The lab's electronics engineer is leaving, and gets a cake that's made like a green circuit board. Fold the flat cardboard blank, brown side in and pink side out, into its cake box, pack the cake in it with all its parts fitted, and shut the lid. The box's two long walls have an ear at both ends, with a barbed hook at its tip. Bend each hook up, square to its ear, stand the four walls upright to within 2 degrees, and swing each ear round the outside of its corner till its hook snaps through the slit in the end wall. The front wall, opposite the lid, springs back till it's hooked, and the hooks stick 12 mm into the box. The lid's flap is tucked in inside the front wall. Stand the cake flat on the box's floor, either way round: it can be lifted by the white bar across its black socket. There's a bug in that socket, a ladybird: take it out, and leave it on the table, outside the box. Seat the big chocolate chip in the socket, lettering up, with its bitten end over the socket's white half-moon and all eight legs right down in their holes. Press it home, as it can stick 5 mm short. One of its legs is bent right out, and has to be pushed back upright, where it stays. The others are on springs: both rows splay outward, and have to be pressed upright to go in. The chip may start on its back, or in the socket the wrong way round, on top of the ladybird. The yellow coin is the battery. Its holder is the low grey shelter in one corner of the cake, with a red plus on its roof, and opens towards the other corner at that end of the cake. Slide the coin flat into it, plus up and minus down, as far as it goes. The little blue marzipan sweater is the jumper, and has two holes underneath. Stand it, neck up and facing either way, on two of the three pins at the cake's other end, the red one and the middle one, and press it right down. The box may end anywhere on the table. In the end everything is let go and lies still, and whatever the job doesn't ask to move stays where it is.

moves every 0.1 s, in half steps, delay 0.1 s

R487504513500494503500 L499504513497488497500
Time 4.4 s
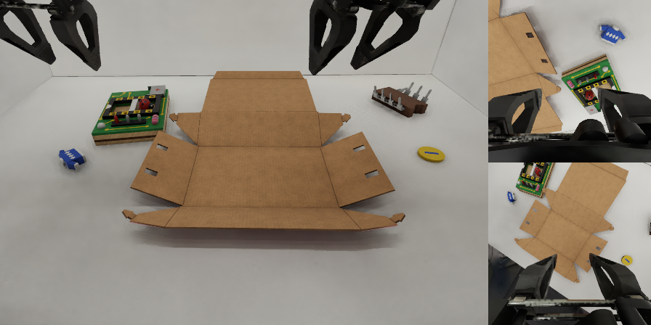C536 R529531342471591530586510551067 L444531347512592536406500533068

R473508527501488504500 L499508524493476493500
R443514551506476511500 L500516545486454486494
R419516569510468516500 L501522558480436483494
R397520581513464518500 L501526572477420480492
R385522583516462521500 L500528579477412480495
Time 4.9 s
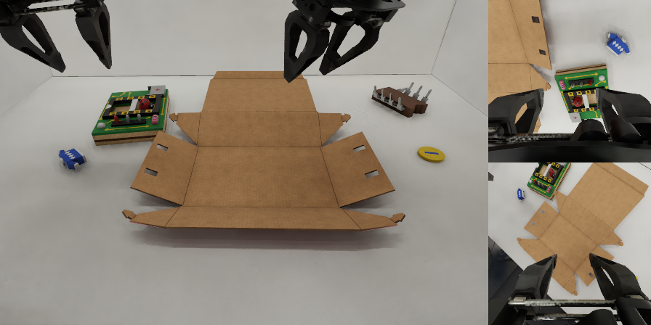C536 R518537351461588526572513568067 L445535356510595529401512494061

R380524586518462521500 L499530583477408483492
R378522588521466521500 L497528585477408486494
R378518588524470521500 L497526585479408487492
R377518586525472520500 L496524583480406489495
R380514581525476517500 L497522585482406493493
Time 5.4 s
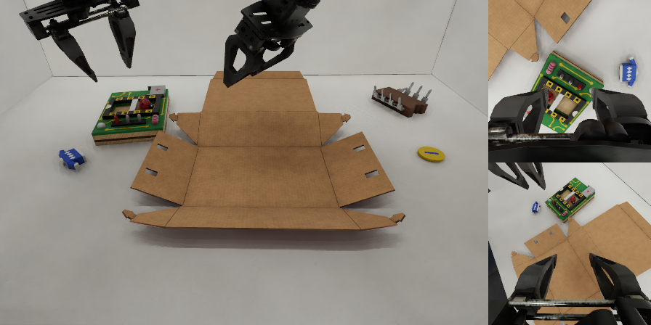C536 R494545369444579525549508587067 L446543373506599516434515426050

R385510575528480514500 L496522583482406496495
R409502557523486511500 L496522583483404497492
R429494542517490508500 L497522582483404500494
R456482527511494506500 L494528576487422501494
R472478511507496504500 L493536569492438503500
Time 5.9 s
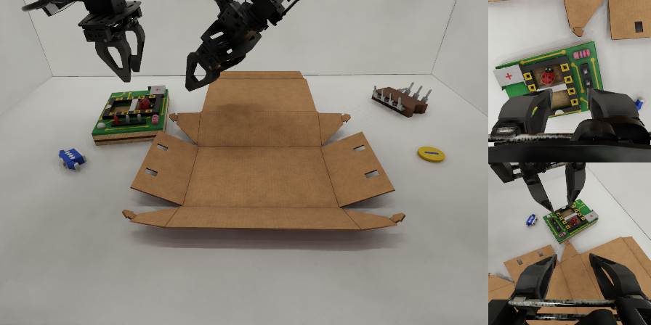C536 R480550381438573528540499591067 L447550388501600504496504400040

R483482503504498504500 L490538552497466503500
R490490499501498501500 L490532538501488501500
R492490500 L490512524
R490484499 L490496516
R490480501 L493494507
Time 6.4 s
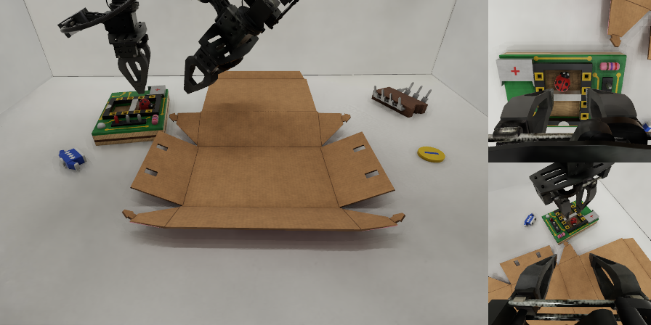C536 R479552381438573528540499592067 L448560396499600500516500401038

R487478501 L496498501500498500500
R489478503
R489478503 L497496500
R490480501 L497494500
R489478503 L497490503
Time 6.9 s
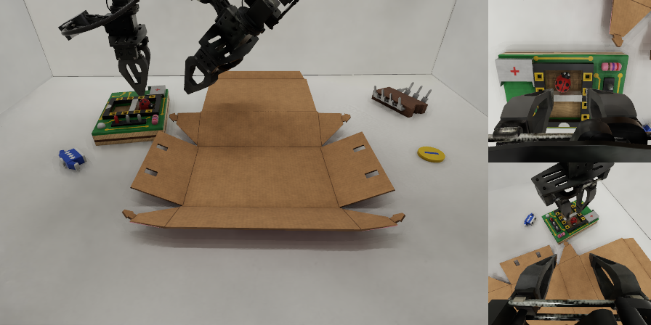C536 R479552381438573528540499592067 L447561396499600500516500401038

R490480501 L497492503
R490480501 L497492503
R489480500 L497490503
R489482500 L499490504
R490480501 L499490504
R489480500 L497490503
R492484500 L497490503
R496486501 L497490503
R497488503 L499490501
R496488501 L497490503
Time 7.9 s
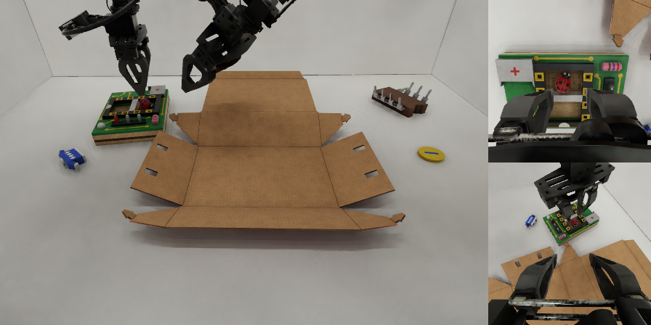C536 R478551381437573528539499592067 L447561396499600500516500401038

R496488501 L497490503
R496488501 L497492503
R497486503 L497490503
R499488501 L497490503
R500494500 L497490503
R500496500 L496492501
L497490503
L499492501
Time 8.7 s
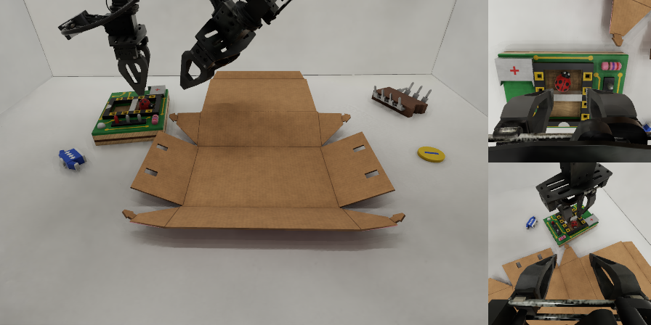C536 R478549381437572528539498592067 L447560396499600499517500401038

L500494500
hold
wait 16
L500512506
L496520513
L494540514
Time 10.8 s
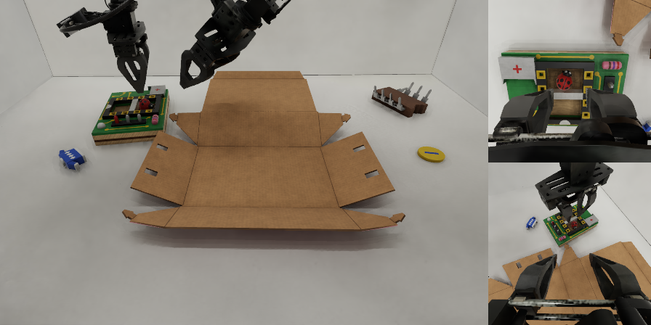C536 R478549381437572528539498592067 L447560397499600500517500401038

L492548517500500497500
L493540513
L492534506
L496530501497500500500
L496532496
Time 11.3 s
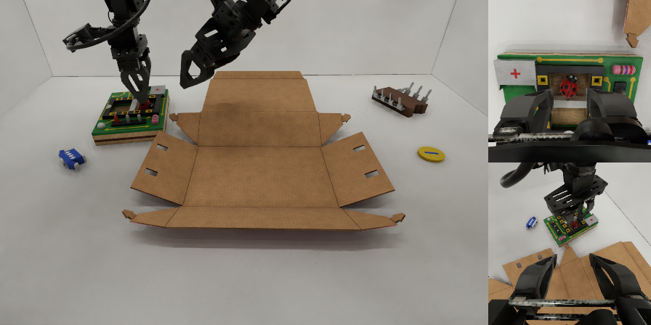C536 R478549381437572528539499592067 L446567398500600501517501402038

L494530494
L497522497
L496522496
L494526494
L496522496
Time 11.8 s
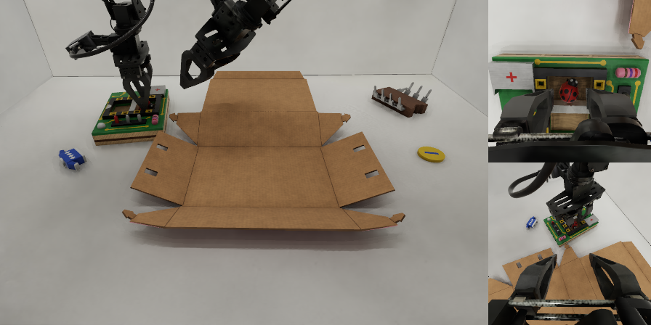C536 R478549381437572528539499592067 L446570398500600500517500402038

L497516494497500500491
L496512496497500500491
L497512497497500500494
L497510497
L496512496
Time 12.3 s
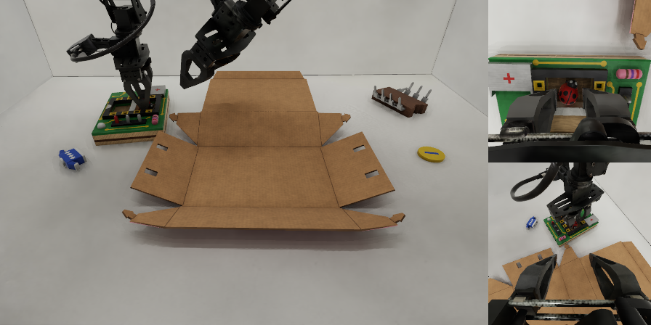C536 R478549381437572528539499592067 L446571398500600500517500402029

L497512497
L499508499497500500489
L500504500499500501489
L499506501499500501484
L499506501500500500486
L500504503500500500487
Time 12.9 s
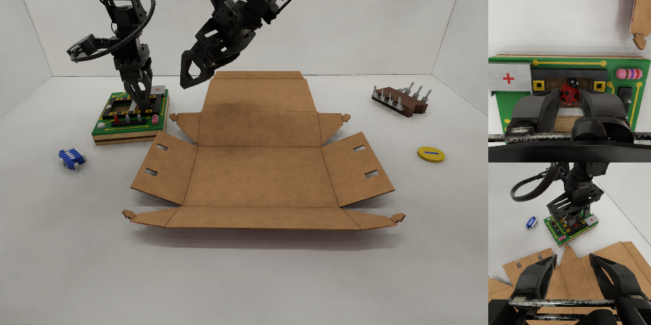C536 R478549381437572528539498592067 L446571398500600500517500401023

L501504501500500500487
hold
L500506500
L500506500
L500506500
L500506500
L503506500
L500506500
L499506499
L500506500
L500506500
L500506500
L500504500
L500506500
L501504501
L497482506
L493462507501500499490
L482428507
L476404507
L441420494501524499490
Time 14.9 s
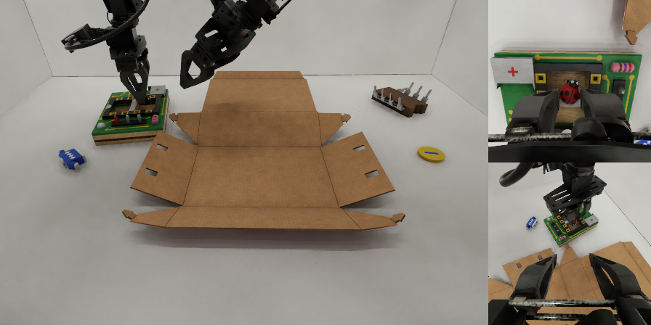C536 R478549381437572528539499592067 L445564398500600500517500402023

L412448480499550499490
L381478472499566499490
L367494469500570500490
L373512472500570497490
L381528472499570499490
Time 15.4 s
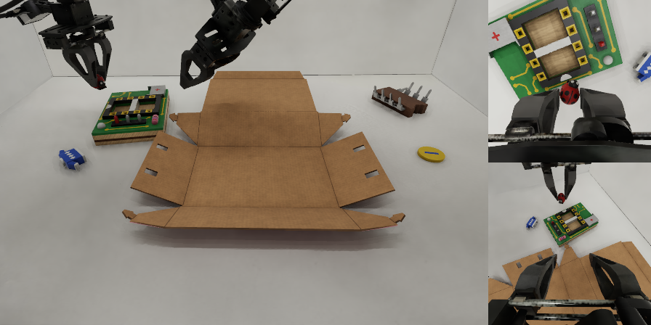C536 R478549381437572528539499592067 L421556392500600499467499406023

L418562477499544499490
L448588484499516499490
L475588489
L490574493
L497540497
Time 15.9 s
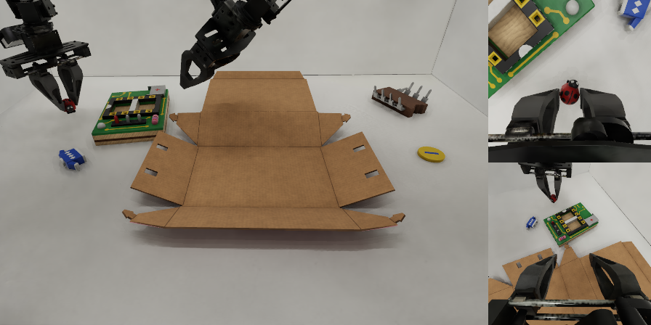C536 R478549381437572528539498592067 L409569390500600499450499413023

L499514501500500500490
L499504501
L497504503
L499506501
L499504501
L499504501
L499504501
L499504501
L499504501
L499504501
L499504501
L499504501
L499504501
L499504501
L497518497
L494528494
L496536493
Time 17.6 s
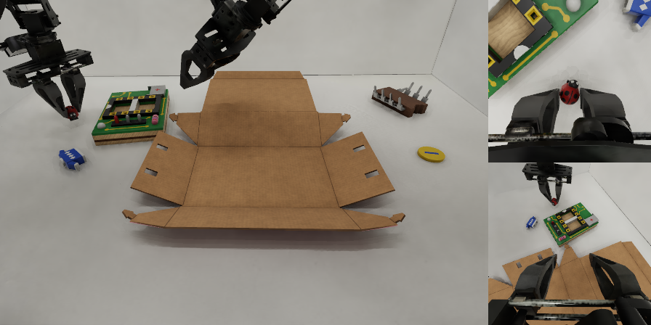C536 R478549381437572528539498592067 L409571390500600500450500413023

L494538492
L497532492
L500526492
L500518492496500499514
L500512492
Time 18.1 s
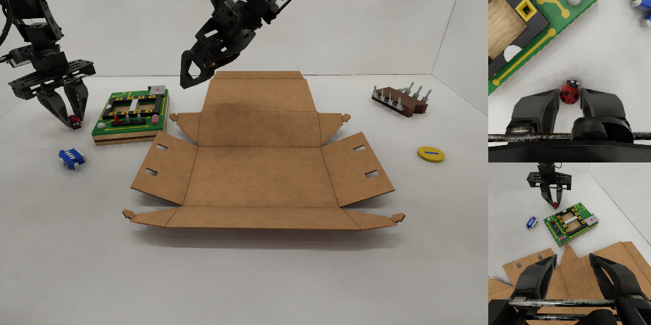C536 R478549381437572528539498592067 L409576390500600500450500413025

L500512492496500499496
L499506496499500499490
L497506494499500499494
L499506496
L499504496
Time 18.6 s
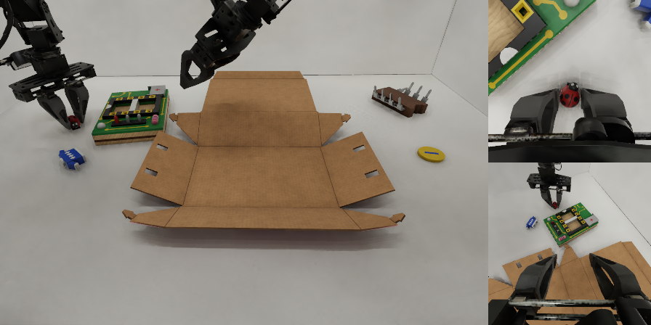C536 R478549381437572528539498592067 L409577390500600499450499413025

L499504496
L499502496500500500516
L499504496499500501516
L499474504501500501510
L499446510503500500500
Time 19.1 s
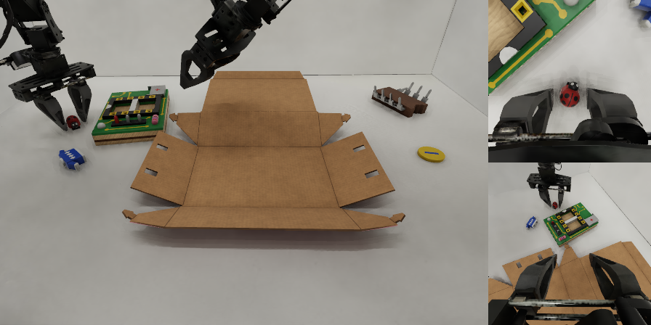C536 R478549381437572528539498592067 L409577389500600499450499414040

L507404513
L513378516
L548396520506532500500
L579422526503562500500
L619464531500592500500
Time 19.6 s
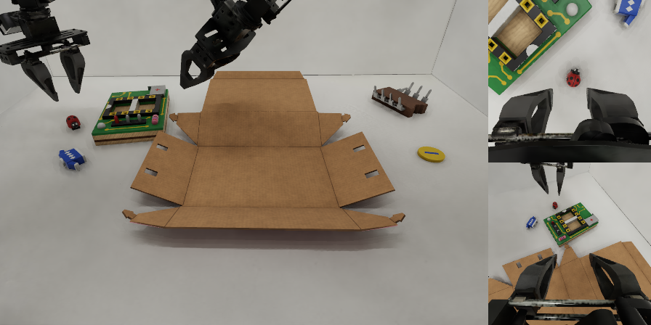C536 R478549381437572528539498592067 L414559392500600500437500423040

L637488533499602499500
L632504530500600500500
L620514527500592500500
L575528516500554500500
L534546503499520499500
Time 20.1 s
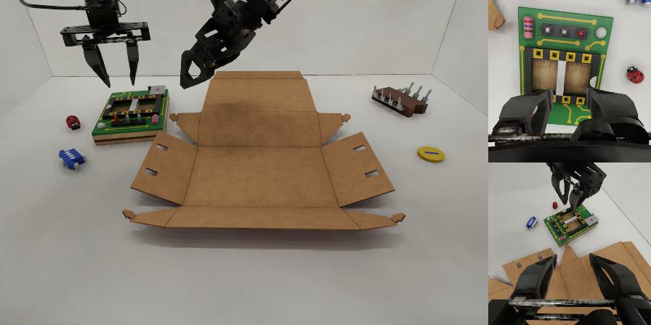C536 R478549381437572528539498592067 L440559397500600499402499482040

L504534501
L499520499
L499504499
L494498500
L494496500
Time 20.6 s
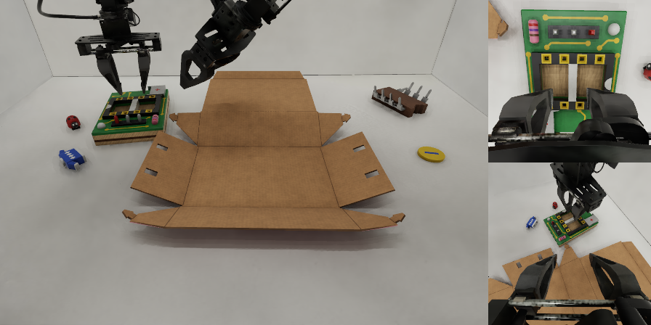C536 R478549381437572528539498592067 L441563397500600499401500483040

L497498500
L496498501
hold
hold
hold
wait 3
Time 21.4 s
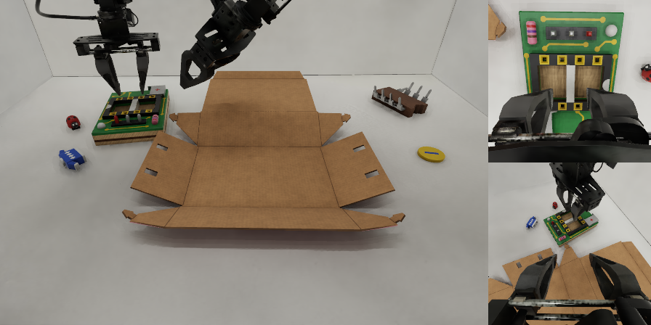C536 R478549381437572528539498592067 L440563397500600499402500483040

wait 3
L503512500
L504526499
L503542497
L504550493
L503544489
L504540487
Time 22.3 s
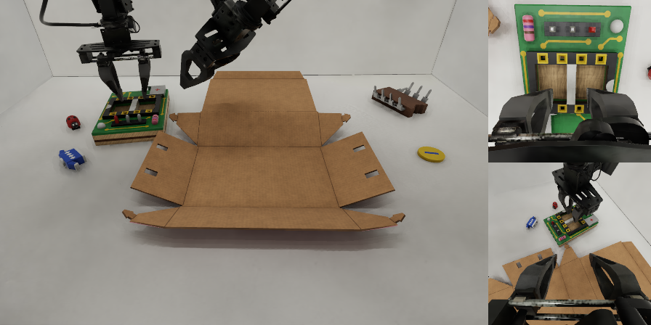C536 R478549381437572528539498592067 L440568398500600500402500483040

L503536489
L503534492
L503528492
L504526490
L503524489
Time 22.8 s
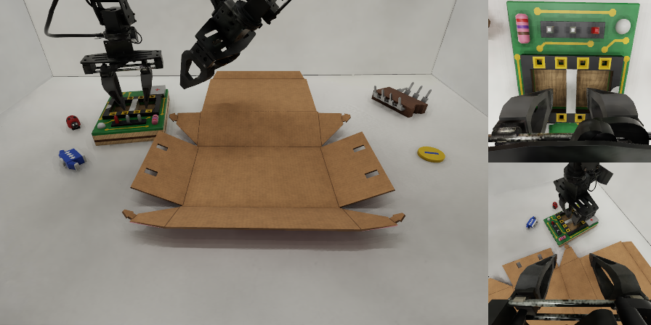C536 R478549381437572528539498592067 L440572398500600500402500482040

L504522487499502501485
L503516492499502501485
L503512492497502500491
L503512492
L504512490
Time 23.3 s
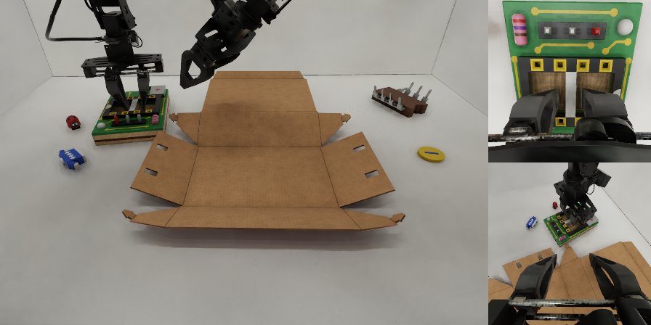C536 R478549381437572528539498592067 L440573398500600501401501483026

L503512492
L503510492
L501504493496500501487
L499502496497500503487
L500500497499500501479
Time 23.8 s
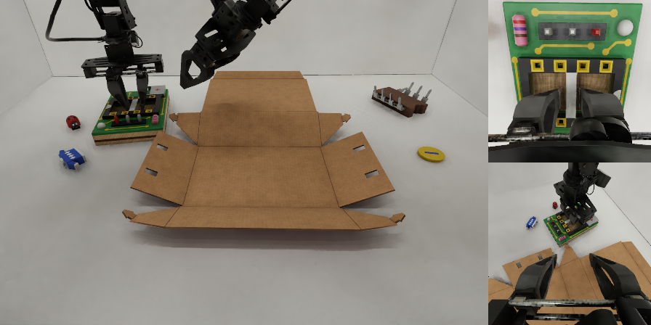C536 R478549381437572528539498592067 L440573397500600500401500483014

L500500500500500500486
L501502499500500500489
L503500500500500500489
L503502500500500500489
hold
hold
hold
hold
hold
L503502497
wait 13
R520488497501502501500 L499488504500498500490
R542478492 L497476508501496499490
R583470482 L499458507
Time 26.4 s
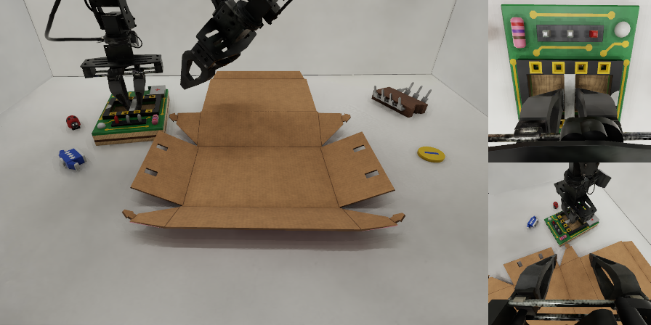C536 R479549380436572528539498592067 L440573397500600500401500483012

R619470475 L499442510
R641474469 L499414513
R650474463 L499392518507498499490
R651484456494488500500 L506386514507500499490
R650494452494474497500 L510388513508502500490
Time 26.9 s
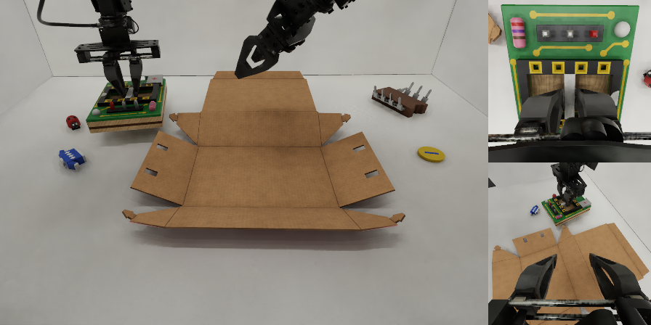C536 R508541373436571528537497593067 L440562396500600498402500482012

R653510455493452493500 L524406496506492500490
R653520455493436493500 L535422482503482500490
R647526452490428493500 L559444463503468500490
R643526453490430493500 L575462448503456500490
R610522463492444494500 L588476438503452500490
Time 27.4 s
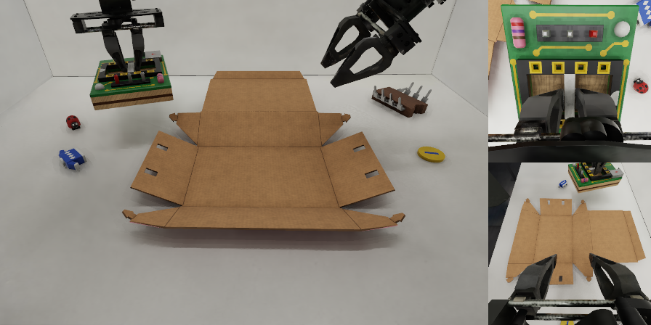C536 R541543364435576497492497600067 L448551390500600498407499462012

R582518472492460494500 L592478436503452500490
R544514484493480496500 L591482435501452501490
R518512490494490500500 L589484434501450501490
R504510496497496500500 L586484434501450501490
R503508500 L588486432501450501490
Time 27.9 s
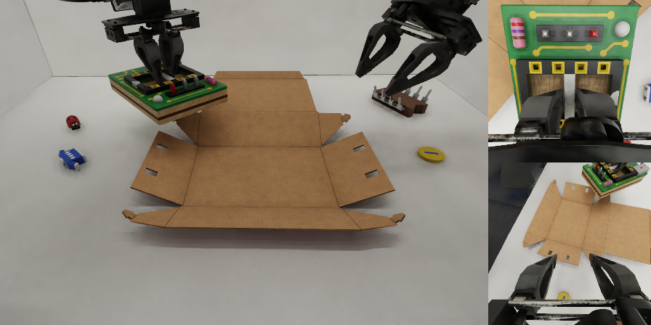C536 R550544360438577484475500597067 L469550375500600498431499428012

R501508499 L586486434501450501490
R501508499 L586488434501450501490
R501506499 L588486435501450501490
R501508499 L586488434501450501490
R501506501 L588492435501452501490
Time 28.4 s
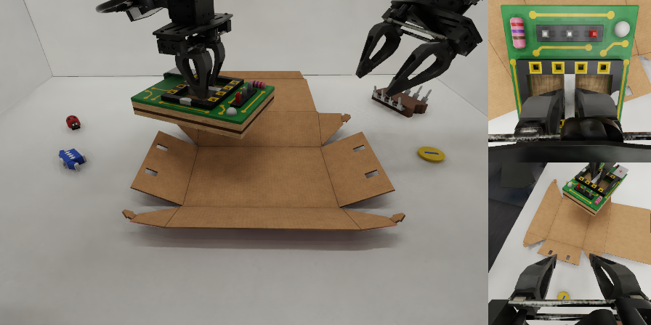C536 R550544360439577484474500597067 L489549360500600499468499405012

R500506500 L588494438500452503490
R500506500 L578508445500458503490
R501506499 L565524455500462503490
R501508499 L535552473500478503490
R500506500 L514570486499492501490
